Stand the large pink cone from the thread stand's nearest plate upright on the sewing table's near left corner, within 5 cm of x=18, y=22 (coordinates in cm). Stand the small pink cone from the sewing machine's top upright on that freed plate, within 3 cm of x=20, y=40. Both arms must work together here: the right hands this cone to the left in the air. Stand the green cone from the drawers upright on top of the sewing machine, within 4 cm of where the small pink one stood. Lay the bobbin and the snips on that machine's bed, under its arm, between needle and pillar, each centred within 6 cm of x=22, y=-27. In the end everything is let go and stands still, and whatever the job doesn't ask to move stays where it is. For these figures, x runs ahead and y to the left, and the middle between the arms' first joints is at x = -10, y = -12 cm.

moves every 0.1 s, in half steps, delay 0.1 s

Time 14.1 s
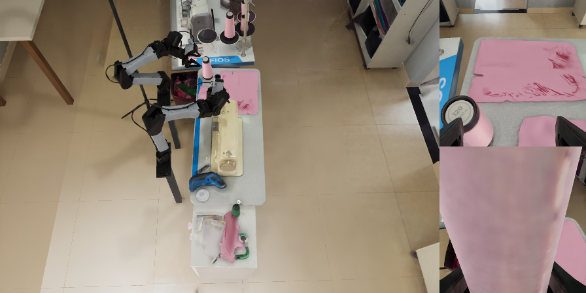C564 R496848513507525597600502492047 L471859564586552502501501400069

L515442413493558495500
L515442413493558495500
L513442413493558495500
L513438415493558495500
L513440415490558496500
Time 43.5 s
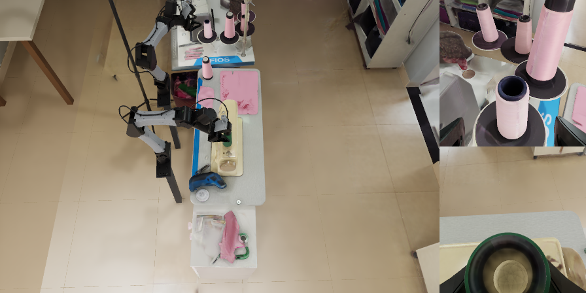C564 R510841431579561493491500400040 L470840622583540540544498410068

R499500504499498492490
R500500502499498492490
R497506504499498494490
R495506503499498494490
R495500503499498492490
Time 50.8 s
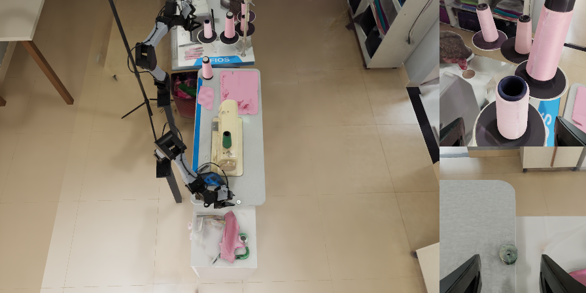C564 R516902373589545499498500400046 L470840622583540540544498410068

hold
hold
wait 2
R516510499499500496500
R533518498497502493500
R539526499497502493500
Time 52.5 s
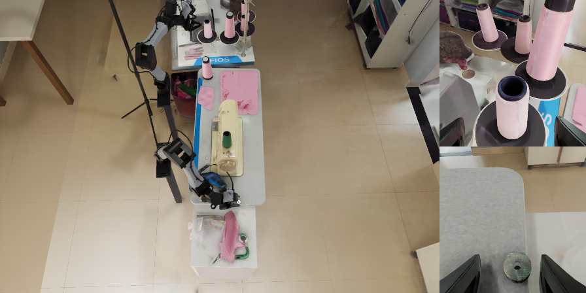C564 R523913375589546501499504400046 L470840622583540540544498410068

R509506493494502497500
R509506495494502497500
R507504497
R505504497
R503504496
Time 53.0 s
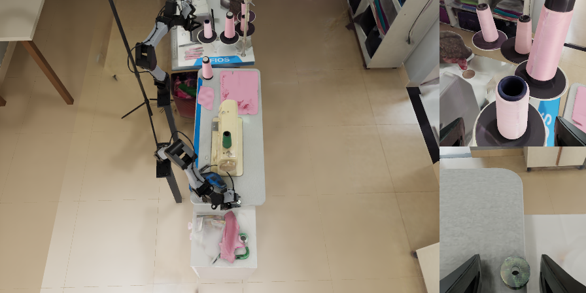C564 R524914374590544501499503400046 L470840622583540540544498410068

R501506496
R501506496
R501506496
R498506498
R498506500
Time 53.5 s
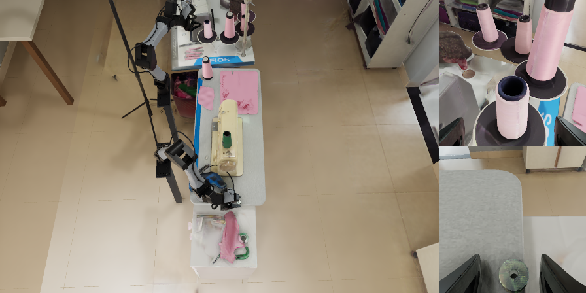C564 R524914374590543500499502400046 L470840622583540540544498410068

R498506500
R498506500
R498506502
R498504502
R498506502
R498504502
R498504502
R498504502
R498504502
R498504502
R498504502
R498504502
R498504502
R498504502
R498504502
R498504502
R498504502
R498504502502500502494
R498504502502500502494
R498504500502500502489
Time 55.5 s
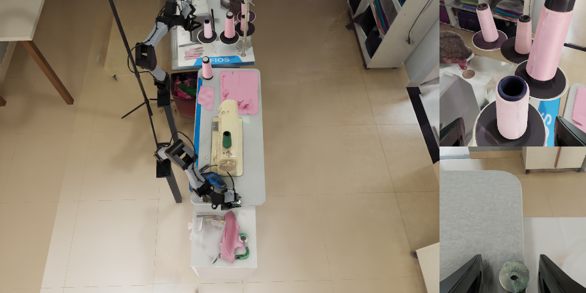C564 R525913374590543500499502400043 L470840622583540540544498410068

R496504497500502502489
R497504495500502502489
R497504495500504502489
R497504495500504502489
R496504497500502502489
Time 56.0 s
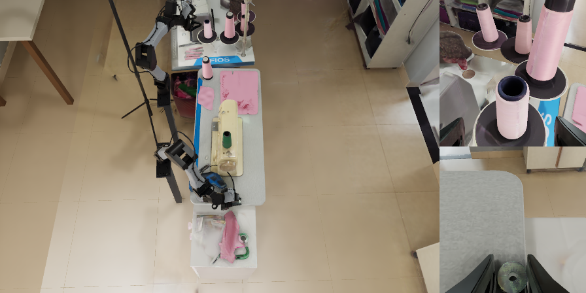C564 R525913374590543500499502400024 L470840622583540540544498410068

R496504501500500502489
R495504503502500500490
R495504503502498500494
R495504503502498500494
R495504503502498500494
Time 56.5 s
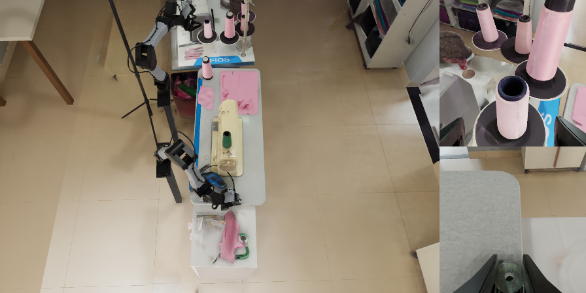C564 R525913374590544499499501400019 L470840622583540540544498410068

R497504504502498500504
R497504504
R497504504
R497504504
R499504506
R499504506
R499504506
R497504504
R490490508503500505500
R481476513507498507500
R473452516507498507500
R469426517505500505500
R466408519
R469386517491500492500
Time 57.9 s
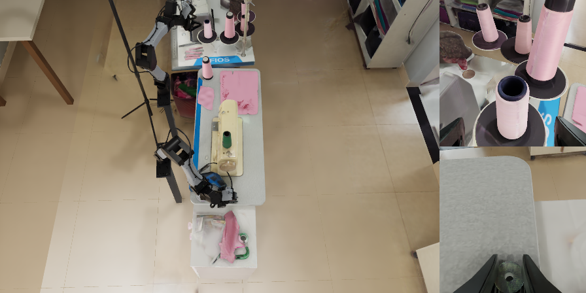C564 R519913378586552503499509400019 L470840622583540540544498410068

R471374517484500485500
R468376521481500482500
R463392526483500483500
R458406531485500483500
R457416535485500483500
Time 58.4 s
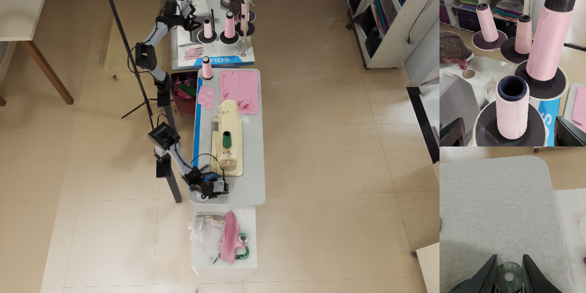C564 R507903387584554503497510401019 L470840622583540540544498410068

R459420538484500485500
R460422542484500485500
R462426542484502485500
R462434544484504487500
R462442544486506487500
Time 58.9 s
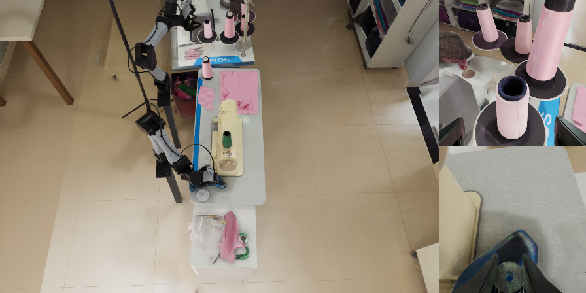C564 R494898399583556503496511401019 L470840622583540540544498410068

R466448545488508490500
R471452550488508490500
R477454549489512492500
R478456547489516492500
R485456542488520490500
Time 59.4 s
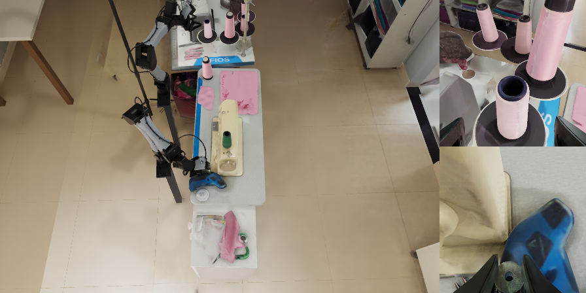C564 R484896412581558500494508401019 L470840622583540540544498410068

R487458538488524488500
R495456538489526484500
R504450535487528480500
R514442537490526474500
R522440538495526469500
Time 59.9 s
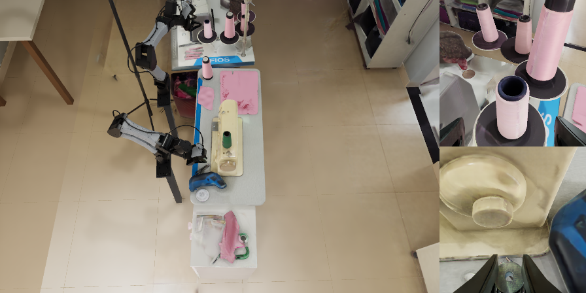C564 R480896428580559495494501400019 L470840622583540540544498410068

R527436541500524464500
R533432544505524460500
R540428548510522457500
R548426553514522454500
R552428562520520453500
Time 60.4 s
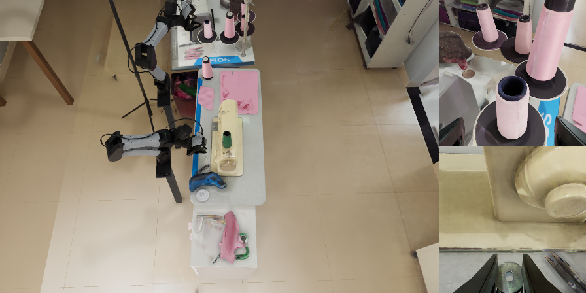C564 R480898443580560494497495400019 L470840622583540540544498410068

R555428568525518452500
R562426576531516451500
R567426583533514449500
R570432585535510449500
R576434590535508449500
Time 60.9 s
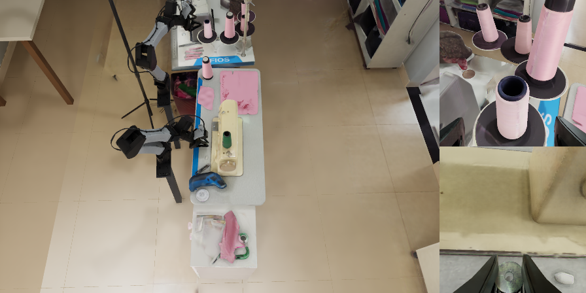C564 R482903454581558493498490401019 L470840622583540540544498410068

R579434583537506452500
R582428579537506450500
R581420569539506448500
R578420562537506450500
R572420551535504451500
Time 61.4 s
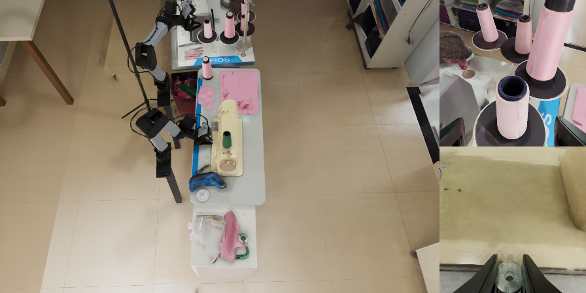C564 R488912463583555493499488401019 L470840622583540540544498410068

R569422545533504453500
R566430538528504458500
R561440535527504462500
R558448530524504468500
R554456526521502473500
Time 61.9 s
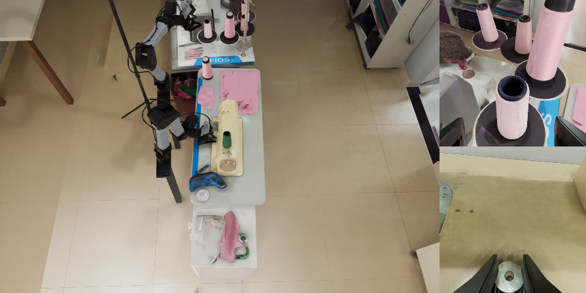C564 R494912466589546494498492400019 L470840622583540540544498410068

R545456522520502477500
R541462519518502481500
R539466521515500482500
R537466521515500484500
R535470520513500486500
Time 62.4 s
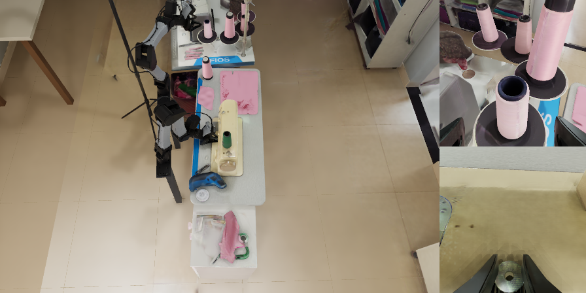C564 R497912466590542495497494400019 L470840622583540540544498410068

R535474518513500486500
R534480516512500488500
R534484514510500490500
R500500500500500500500
R500500500
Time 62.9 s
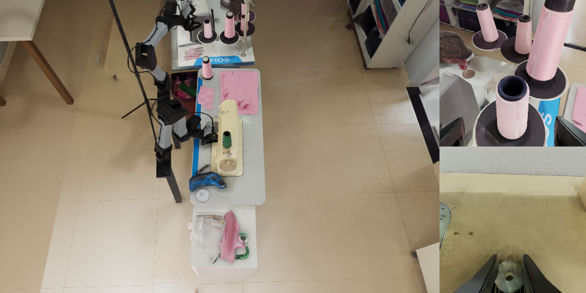C564 R499912466591540494496495400019 L470840622583540540544498410068

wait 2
R503494505502498500500
R507490507504498499500
R510488510506496499500
R514486511507496497500
R519486509507498497500
R523488510509498497500
R525488510509498497500
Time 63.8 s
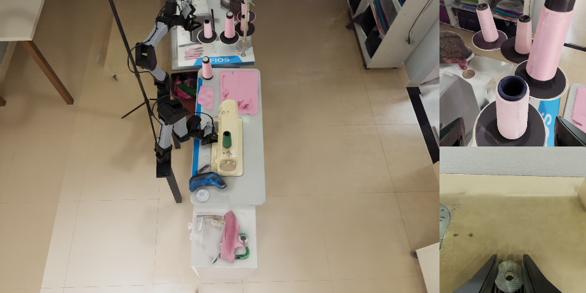C564 R499912466592540494496496400019 L470840622583540540544498410068

R527490511509500497500
R525490510507500497500
R523488510507500495500
R518488511507498497500
R518488511507498497500
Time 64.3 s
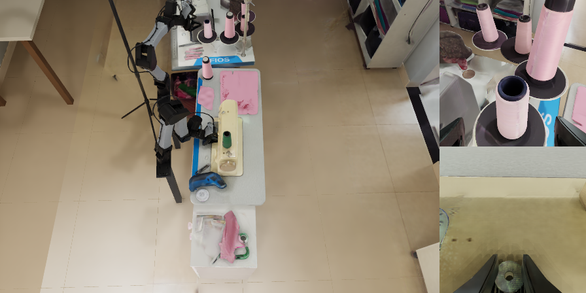C564 R500912466592540495496497400019 L470840622583540540544498410068

R518488511507498497500
R518490511507498497500
R518488511507498497500
R518488511507498497500
R513490508
R509490506504500499500
R505488505
R502488502
R503486505506498499500
R503488505506498499500
R503488507506498499528
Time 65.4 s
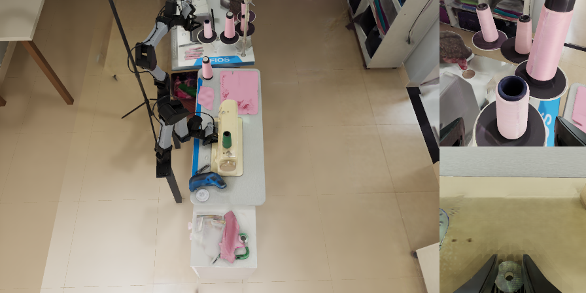C564 R500912466591540495496497400019 L470840622583540540544498410068

R503488507507500497528
R504488511507498497518
R506488523509492497500
R485488516503496507500
R462488508498500514500
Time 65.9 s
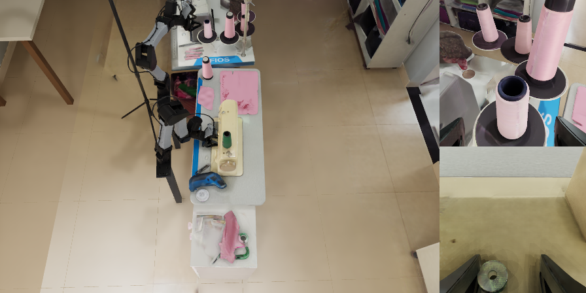C564 R500912463591540491492495400046 L470840622583540540544498410068

R444478507497498516500
R438470505498498512500
R443462498501498508500
R450456495503498507500
R459450489505496507500
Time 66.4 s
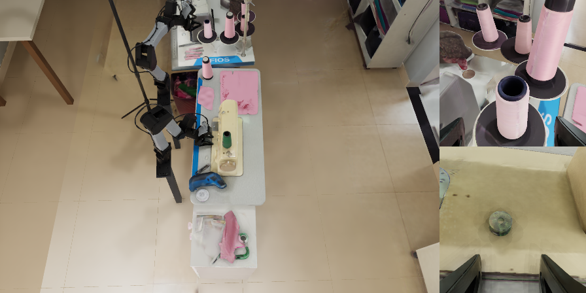C564 R489912464586551493500488401046 L470840622583540540544498410068

R464450486507494509500
R463456479505488515500
R462462475507484519500
R464462471507480519500
R466460472509474518500
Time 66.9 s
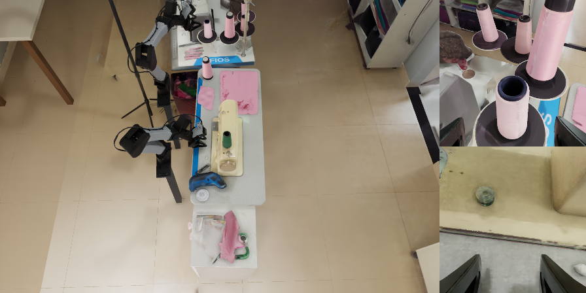C564 R478906457578562497507487401046 L470840622583540540544498410068

R472452477512468512500
R479442482515464507500
R488432486514462500500
R495426485511458494500
R502424478506460487500
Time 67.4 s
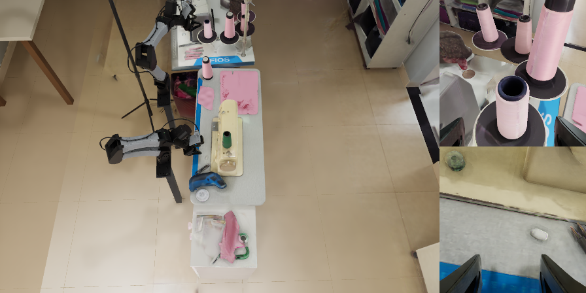C564 R471904446569573505515492401046 L470840622583540540544498410068

R509420469501462480500
R514424464496464477500
R520428457490464476500
R525440452487468480500
R529444448483472481500
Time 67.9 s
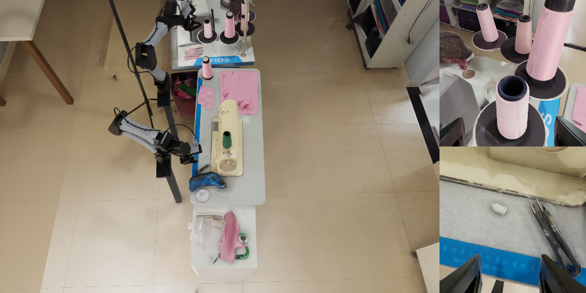C564 R466902432560579510519498402046 L470840622583540540544498410068

R535446459482476477500
R539450460480482476500
R544454459480486476500
R544452459482492477500
R548454460482494477500
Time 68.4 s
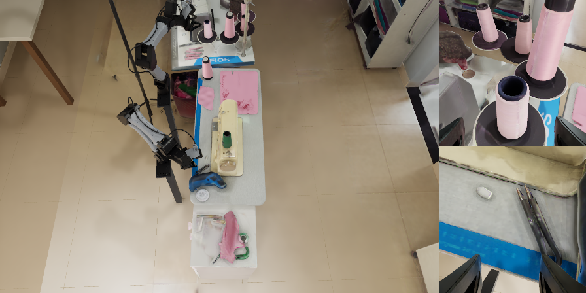C564 R465903427555583515527499404046 L470840622583540540544498410068

R553456463480494474500
R556458467482496473500
R556460467482498473500
R556460471481498470500
R553464475482498473500
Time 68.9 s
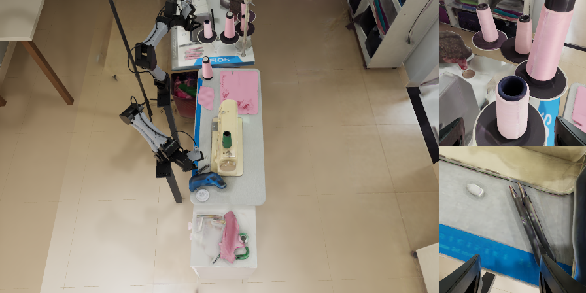C564 R466905425552584516529500404046 L470840622583540540544498410068

R548470480484498475500
R542476483488500478500
R540472483488502478500
R538468478488502478500
R541462477486502477500
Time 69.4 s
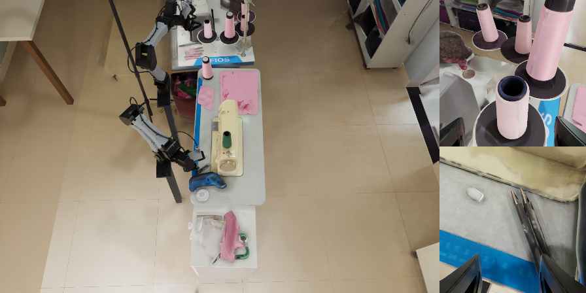C564 R468906425553583516531499405046 L470840622583540540544498410068

R539462476486502477500
R539462476486502477500
R539462476486502477500
R534466480487502480500
R527470482489502484500
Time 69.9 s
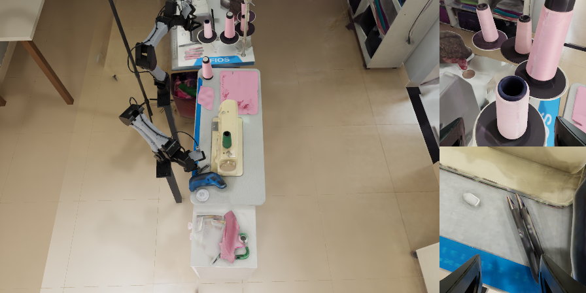C564 R469906425554582516530498405046 L470840622583540540544498410068

R521476485492502488500
R514484490495500493500
R507490493
R503496496
hold
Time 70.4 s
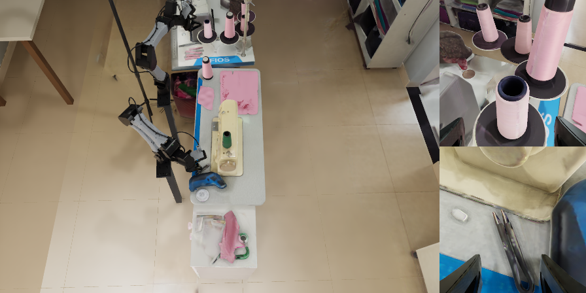C564 R472902422561579511529491405046 L470840622583540540544498410068

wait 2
R513514494495500503500
R526528488491500505500
R528540493493500507500
R521546496495502507500
R510542500497502506500
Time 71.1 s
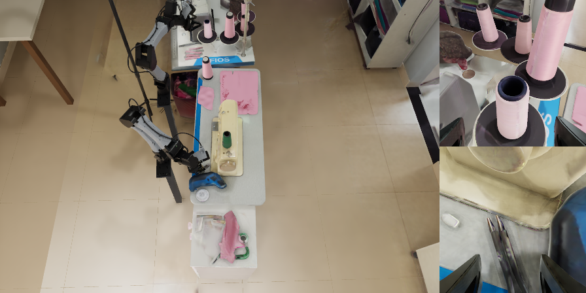C564 R476905422558581511532490406046 L470840622583540540544498410068

R506538503
R500530502
R497528504
R495528505
R493526507
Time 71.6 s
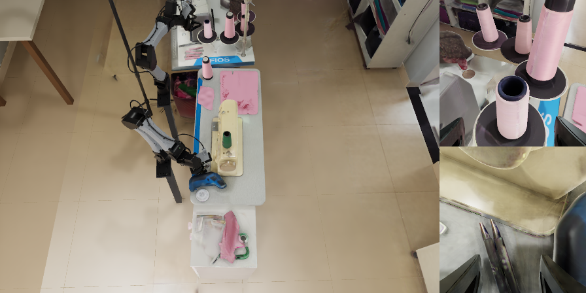C564 R478910421557581509532488406046 L470840622583540540544498410068

R491528507
R493526507
R490530508503502507500
R486532510505502509500
R486530508503502507500
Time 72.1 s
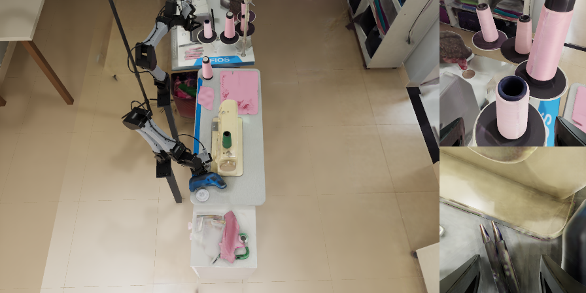C564 R478912422557582510532489406046 L470840622583540540544498410068

R486524508503502507494
R487520506501502504494
R489516506501502504489
R489516506501502504489
R486516508503502505489
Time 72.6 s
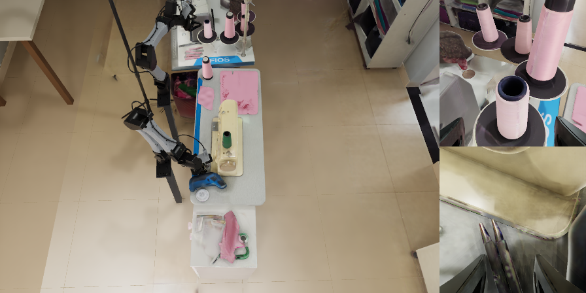C564 R478914422557582510532490406035 L470840622583540540544498410068

R487514506503502505489
R491512505501502504489
R491510505501500504489
R489510502501500504489
R489510502501500506490
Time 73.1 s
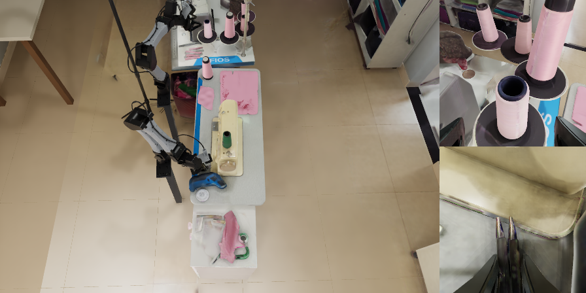C564 R478914423557582510532490406019 L470840622583540540544498410068

R489510504501500506491
R489510504501500506494
R480494511504502511495
R470480519507504517507
R480458523508508512500
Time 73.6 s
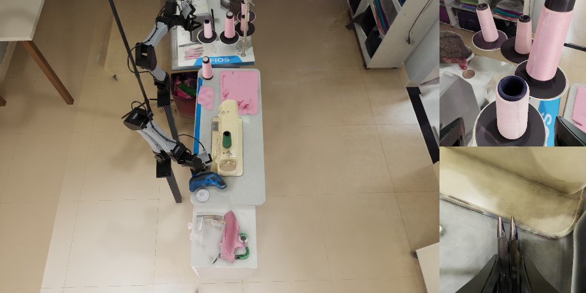C564 R477914423556582510532491406018 L470840622583540540544498410068

R496440522508512503500
R517428521508518487500
R528424523510526477500
R533430534513532470500
R536436541514538464500
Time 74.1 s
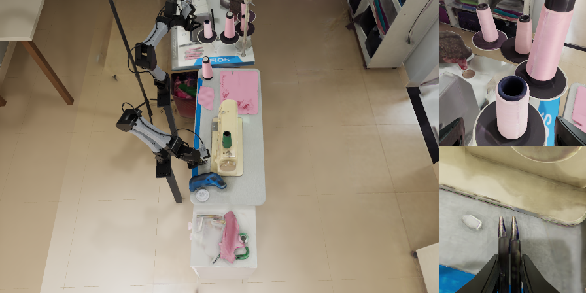C564 R474908428553584510526495404018 L470840622583540540544498410068

R538442547515538458500
R547440547516540452500
R559430545515538446500
R569418545517536440500
R572418543517534438500
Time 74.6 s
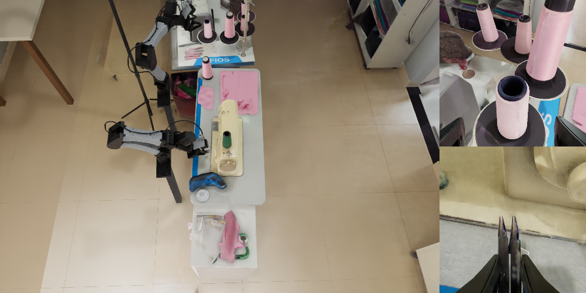C564 R478903443570571508514497401018 L470840622583540540544498410068

R574414541519532436500
R573418535518530440500
R569420532518528442500
R568424530517524446500
R564428531519520449500
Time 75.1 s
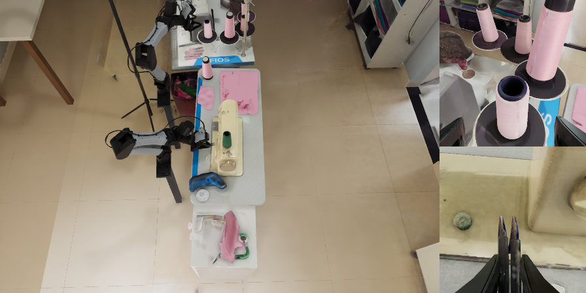C564 R484901452583556501504496400018 L470840622583540540544498410068

R560432527518516452500
R557436524518512454500
R555442522517508458500
R555442522519504461500
R553446519516502464500
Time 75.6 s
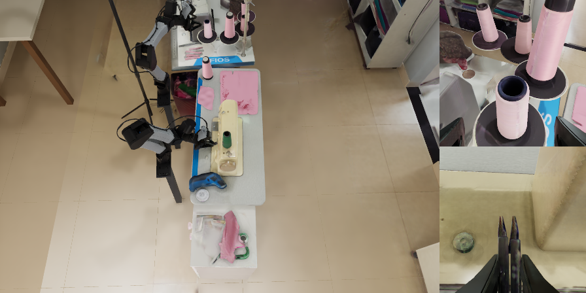C564 R490903454587548496498495400018 L470840622583540540544498410068

R553448513516502466500
R551452513514502468500
R547456512513500470500
R544458516513498472500
R542456513513498472500
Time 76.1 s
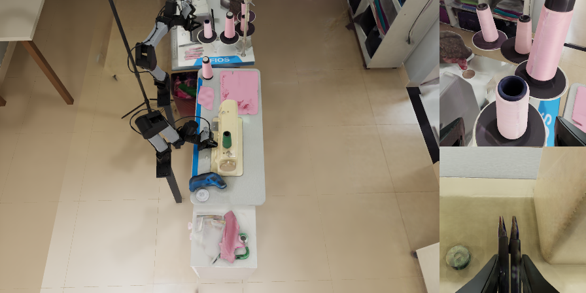C564 R494906454589544495496496400018 L470840622583540540544498410068

R540458515513498474500
R536464516512498476500
R532472516512496480500
R528478515509496481500
R526482515509496483500
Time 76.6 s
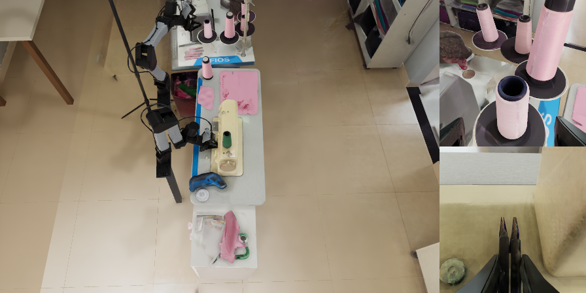C564 R497907454591540494495497400018 L470840622583540540544498410068

R524486514507496485500
R522488514506496487500
R522490512506496489500
R522492512506496491500
R522494512506496491500
